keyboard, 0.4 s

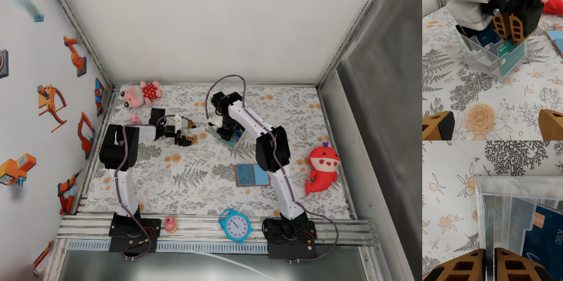R 66 887 508, 2 100 -5, 54 3 84, 6. L -91 883 530, 96 27 7, 8 -2 -100, 66. Camera 946, -1 87 48, 100 1 0

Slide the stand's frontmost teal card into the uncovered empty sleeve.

R> r2 l1 x2
